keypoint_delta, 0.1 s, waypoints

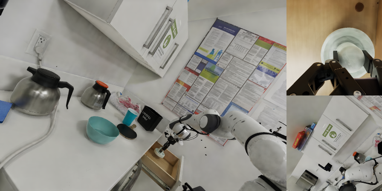R 488 472 1159, -18 98 7, 34 0 94, 44. Camera 384, 8 12 99, 84 -53 0

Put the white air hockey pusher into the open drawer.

R505528503511499539485499463
